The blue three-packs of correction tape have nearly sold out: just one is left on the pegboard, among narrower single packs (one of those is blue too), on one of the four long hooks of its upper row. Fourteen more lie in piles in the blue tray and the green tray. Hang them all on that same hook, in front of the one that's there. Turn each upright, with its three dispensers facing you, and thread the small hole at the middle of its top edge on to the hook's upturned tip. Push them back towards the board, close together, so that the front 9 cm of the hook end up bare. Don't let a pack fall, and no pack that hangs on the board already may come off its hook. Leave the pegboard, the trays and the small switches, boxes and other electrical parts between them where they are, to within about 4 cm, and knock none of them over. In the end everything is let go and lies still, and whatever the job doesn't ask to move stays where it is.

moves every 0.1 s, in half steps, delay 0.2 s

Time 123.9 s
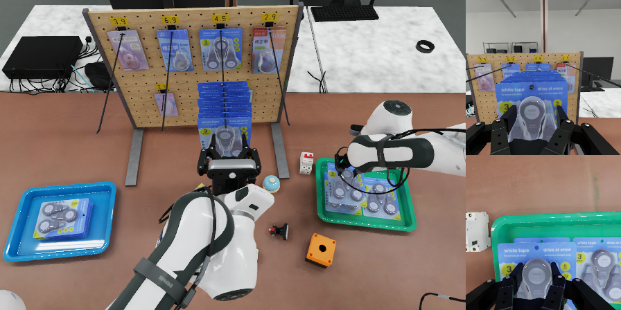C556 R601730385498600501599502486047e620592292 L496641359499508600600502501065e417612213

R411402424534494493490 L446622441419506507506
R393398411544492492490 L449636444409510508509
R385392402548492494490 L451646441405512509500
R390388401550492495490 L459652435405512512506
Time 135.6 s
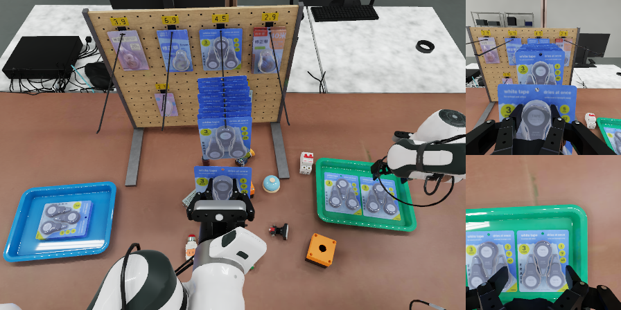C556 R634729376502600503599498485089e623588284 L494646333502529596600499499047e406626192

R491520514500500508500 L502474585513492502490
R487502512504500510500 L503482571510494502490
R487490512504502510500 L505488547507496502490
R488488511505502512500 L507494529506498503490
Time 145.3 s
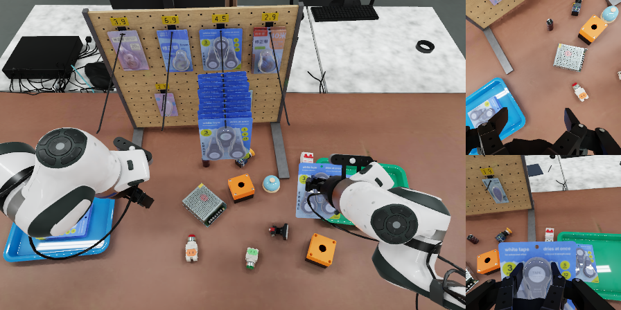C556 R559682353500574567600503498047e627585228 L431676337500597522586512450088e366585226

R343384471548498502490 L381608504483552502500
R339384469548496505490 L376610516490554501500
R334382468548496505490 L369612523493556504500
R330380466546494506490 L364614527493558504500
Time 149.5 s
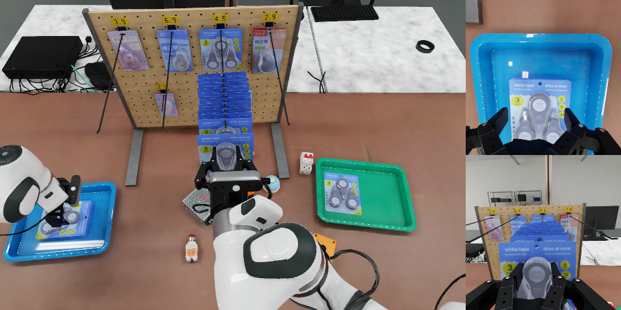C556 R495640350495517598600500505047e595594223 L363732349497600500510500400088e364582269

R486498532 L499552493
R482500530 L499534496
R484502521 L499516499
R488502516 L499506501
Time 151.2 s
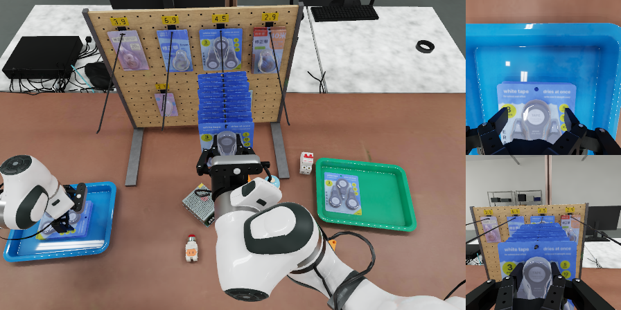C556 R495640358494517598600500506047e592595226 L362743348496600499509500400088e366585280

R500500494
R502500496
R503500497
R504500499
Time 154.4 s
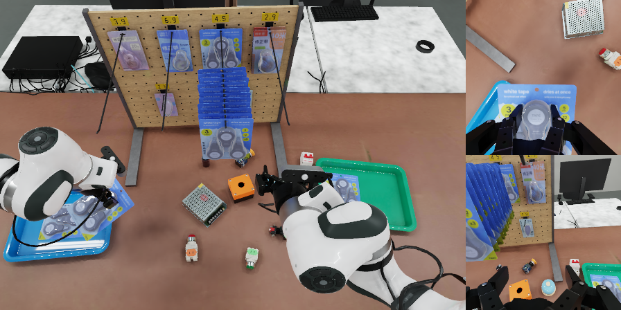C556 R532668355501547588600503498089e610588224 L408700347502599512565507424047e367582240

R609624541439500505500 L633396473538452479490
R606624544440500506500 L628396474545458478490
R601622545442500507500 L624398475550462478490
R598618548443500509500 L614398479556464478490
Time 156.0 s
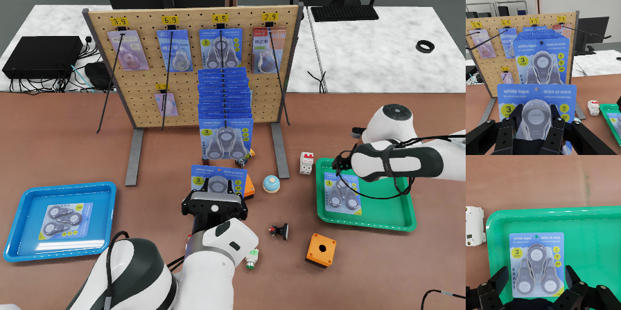C556 R603732382503600501599497486089e622591291 L492651335503537593600505495047e405622194

R490504512501498507500 L506432568527486491490
R488496514502498509500 L496444558519492494490
R490494512502498509500 L500450544516496494490
R490494512502498509500 L501456521513498493490
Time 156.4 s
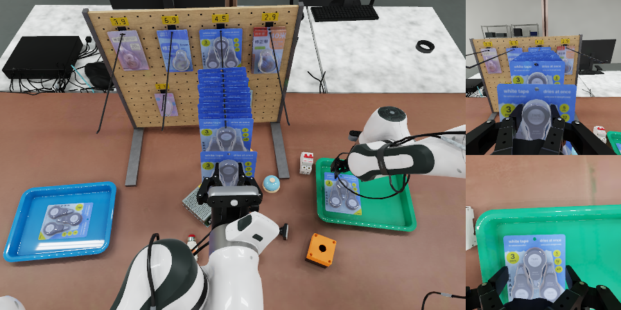C556 R604737382503600499599497486089e622594296 L496645344496523597600503503047e416634195

R490494512502498509500 L504460504512498495490
R493496510503500506500 L505462493512498495490
R495498507 L505464493512500495490
R497500503 L502464493512498495490
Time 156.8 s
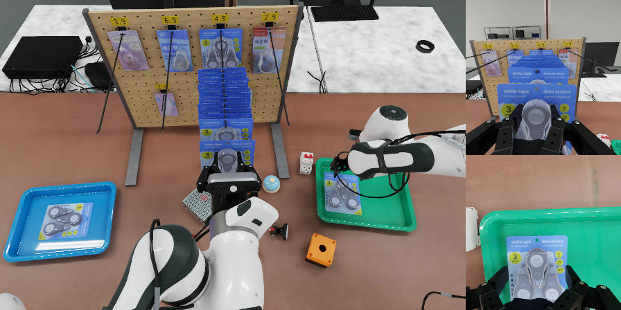C556 R603737383502600499599498486089e622594296 L495644349495522597600502505047e420634198

L500464494512498495490
L499466496512498495490
L496470496511498498490
L494478497507498499490
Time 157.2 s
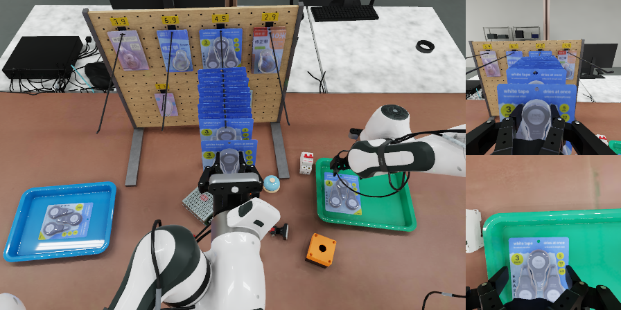C556 R603736384500600500599500486089e622594296 L496643348496522598600501504047e420634198

L494488497
L494496497
L496500498
L496502498
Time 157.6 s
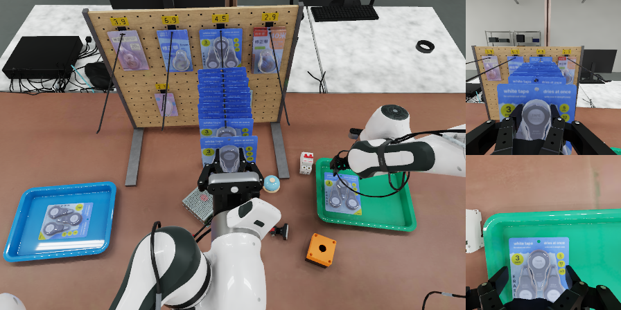C556 R602736384500600500599500486089e622594296 L496639348495518598600500505047e420635198

L496504498
L494504500
L496504498
L496504498
L496504498
L496504498
L497502500
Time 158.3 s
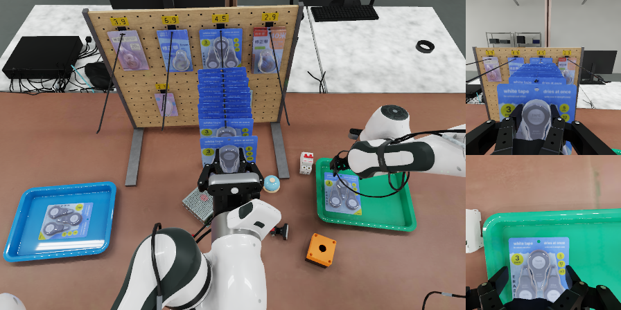C556 R602736384500600500599500486089e622594296 L496639348495517598600500505047e420636198

L499502499
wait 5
R500512500 L499502514
R500524500 L499502525
R501542499 L500502538
R501556499 L504500548
R500560500 L508500550
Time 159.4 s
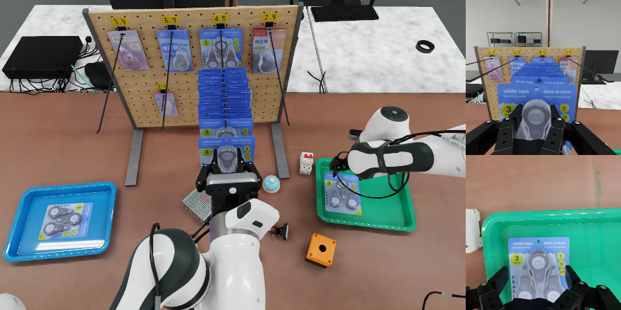C556 R602737384500600500599500486089e622594296 L495639348494517598600500506047e420636197

R501558501 L512500546
R501538504 L518504540
R501520507 L520508536499506501490
R502506509 L520508528499506501490
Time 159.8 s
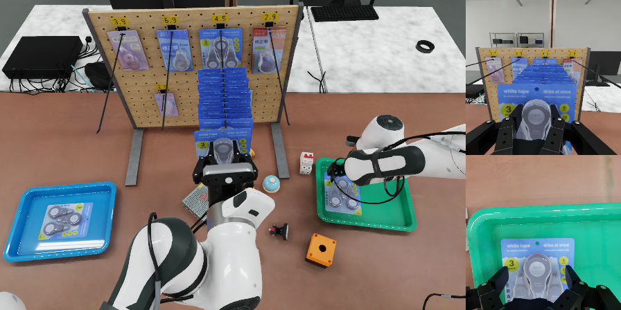C556 R602745383499600500599501486089e622597301 L493639353493516598600500507047e422636200

R502498511 L517506522499506501490
R502496511 L518504516497506500490
R502496511 L518504516497506500490
R502498509 L518504516497506500490
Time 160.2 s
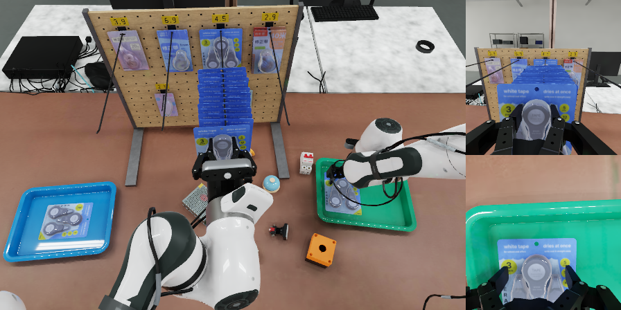C556 R602748382499600500599501486089e622599302 L492639356493516598600500507047e423636201

R504500504 L518504516497506500490
L518504516497506500490
L518504516497506500490
L514504515
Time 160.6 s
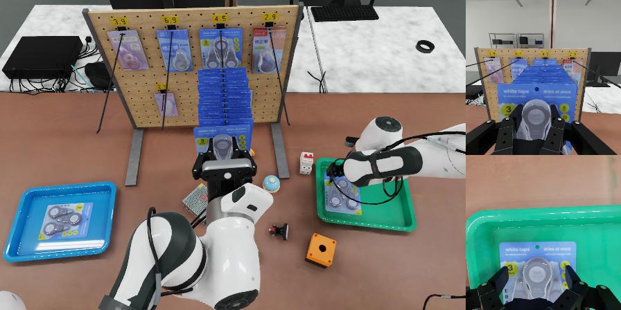C556 R602747384499600501599501486089e622599302 L493639356493516598600499507047e423636201

L512506513
L508504512
L505504509
L506500500
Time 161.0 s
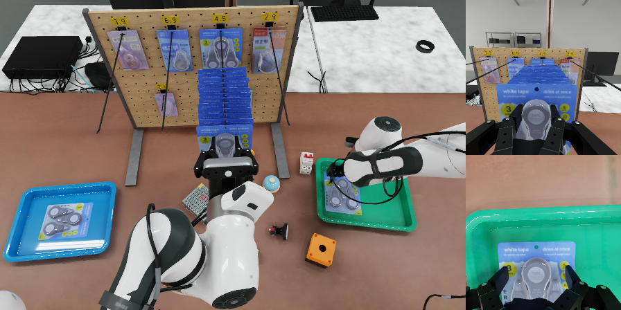C556 R603748384500600500599500486089e622599303 L494639357495516599600499505047e424635202

L506498492
L505498487
L500498489
L496500490
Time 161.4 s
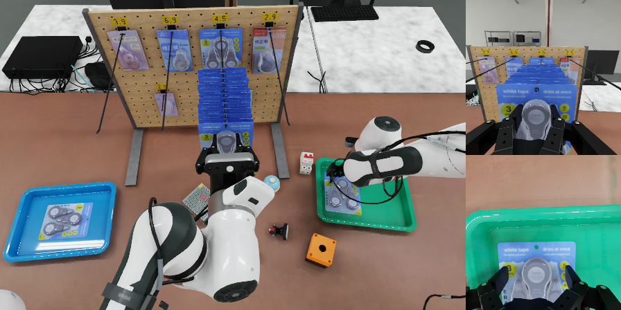C556 R603748384500600500599500486089e622599303 L495640359496518598600499504047e425634204

L496500490
L496500490
L496500493
L496498493
L496498496
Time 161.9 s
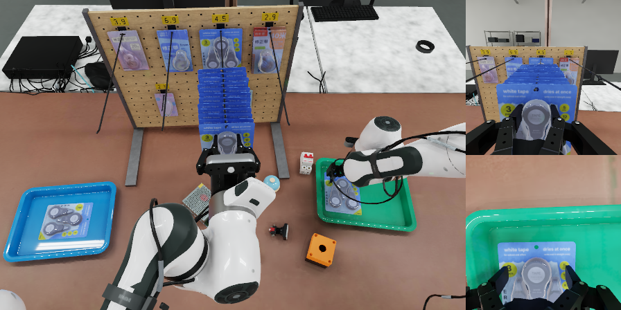C556 R603748384500600500599500486089e622599303 L495640358496518598600499504047e425634204

L496498498
L496496501
L496496501
L496496501
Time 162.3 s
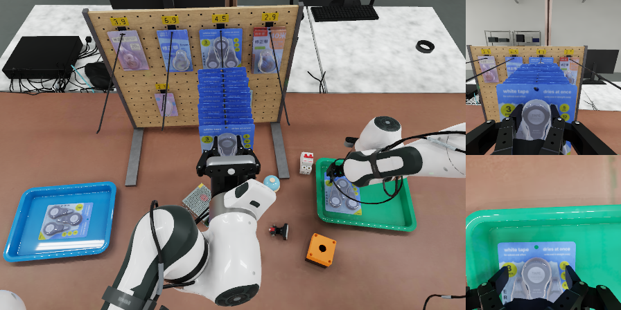C556 R603748384500600500599500486089e622599303 L495640357496518598600500504047e424634203

L496496501
L496496501
L497496503
L496498504
L496498504
L497500503
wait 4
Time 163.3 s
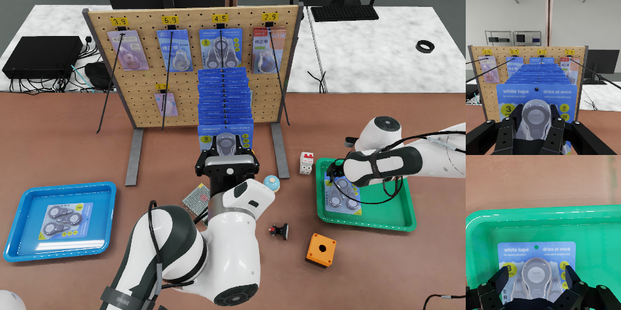C556 R603748384500600500599500486089e622599303 L494640357495518598600500505047e424634203

R500500500500502500460 L502502509
R500500500500502500460 L504506516
R500500500500502500460 L502506528508500500490
R500500500500500500460 L503506541514498501490
R500500500500500500460 L502508552520498501490
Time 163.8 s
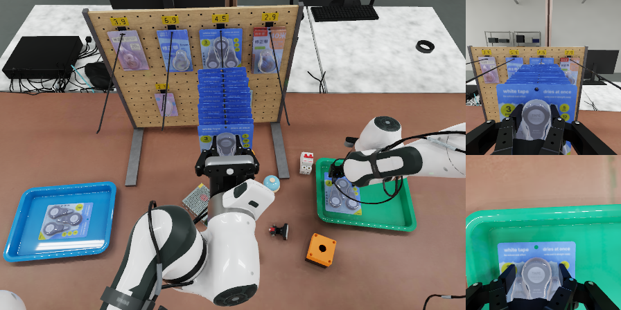C556 R603748384500600500599500485062e622599303 L494639358496517598600500504047e425635203

R499500499500500500460 L503506557524498500490
R499500499500500500460 L501502548521498497490
R499500499500500500460 L498502537514498495490
R499484499500500500460 L499502523509498495518
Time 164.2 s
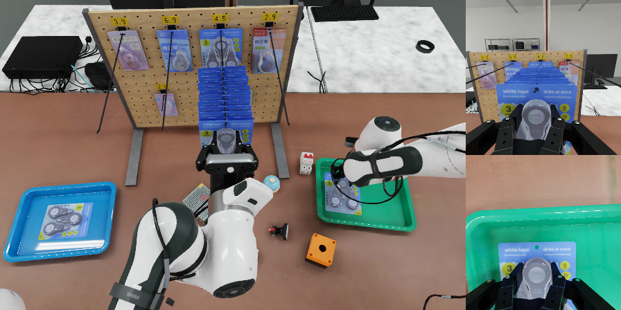C556 R603748384500600500599500485047e622599303 L494640362496510599600502504047e428640205

R499470499 L499502514503498494518
R499436499 L501504499500498492518
R500400500 L502504482500498492514
R497370497 L498512456496500493500
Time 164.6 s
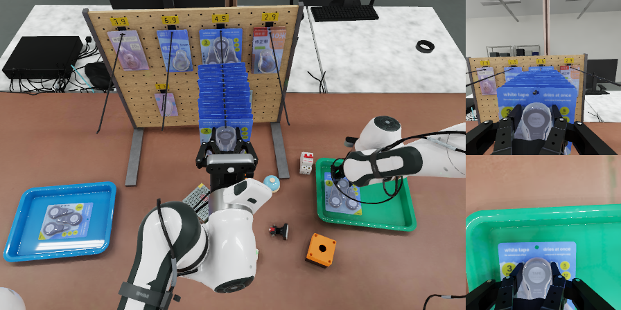C556 R602747384500600500599500485047e622598302 L494640365496505600600503504058e430646206

R496352493504500502490 L492518429492500494500e452478451
R470356473514500501490 L455540427472502499500e422420444
R442368455523498501490 L422562433453506502500
R411384427533496500490 L395586447433510507506
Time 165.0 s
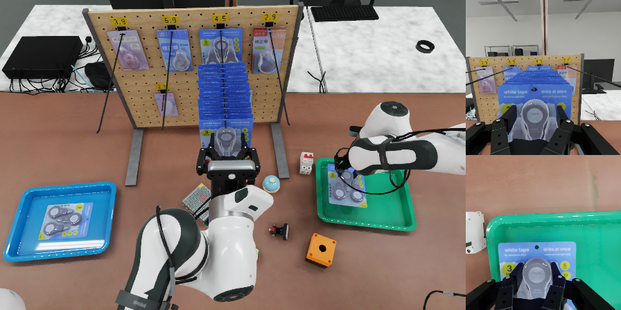C556 R602731385501600501599500486047e623592293 L495640359498506600600503502065e427644202

R392394409541496497490 L383608458417516511506
R385396402547494498490 L387628463406520513509
R385396399551494499490 L397644462400524513500
R391392402551494499490 L406652456399526514506
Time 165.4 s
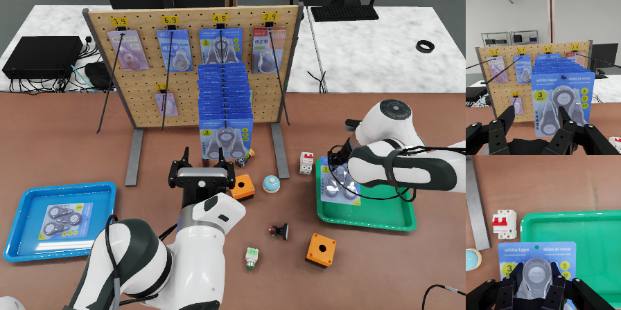C556 R588715379501599515599501487047e622585276 L479643351498523597600507500071e412630195

R395392406552494498490 L410656450400526516500
R396390414552494498490e501502336 L416652444403526516506
R394388421554494499490e497512340 L420646440407526515500
R393386428552494501490 L420638440412526516506
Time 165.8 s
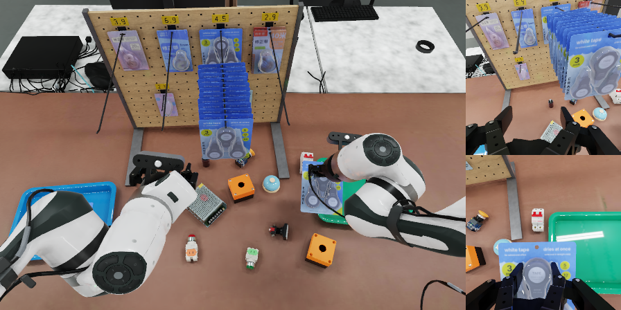C556 R570703367501593536600502491047e620582256 L462653348503555583599510490077e391604201

R390386433552494501490 L420628440417526516500
R389384439554494499490 L417620446424528518506
R392382447555496498490 L414614451431532517500
R391376456557496497490 L410612461438536516506
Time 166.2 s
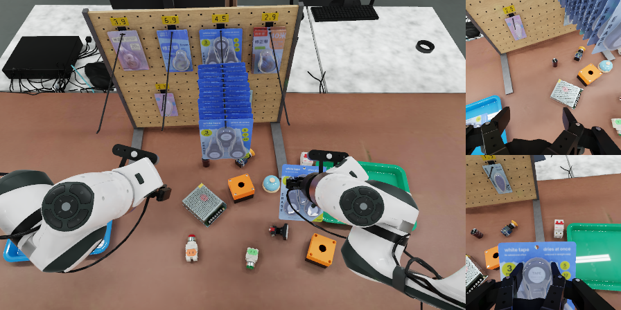C556 R550688355500582558600503495047e618583237 L445669343506584554596510475083e371590215

R387370463557496497490 L407610466444538516500
R380366467558496498490 L403612475453542516500
R375364468558496498490 L403612480457546515500
R371364469558496498490 L399612490463552515500
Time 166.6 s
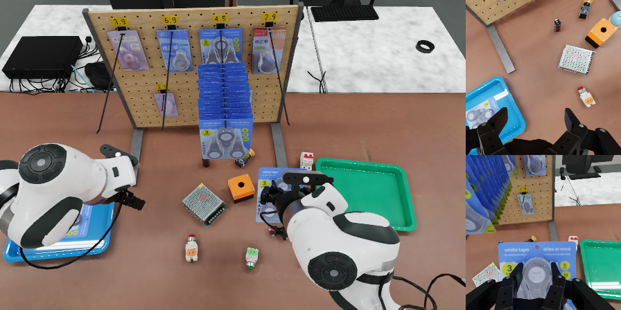C556 R530673345498562578600503499047e611591218 L425683339504597526589508455089e364587223

R370364468560496497490 L392612498468556516500
R378370474557496500490e423594422 L382612511477560516500
R386378482554496499490 L374612523482564516500
R412396508544496500490 L369614528485566516500
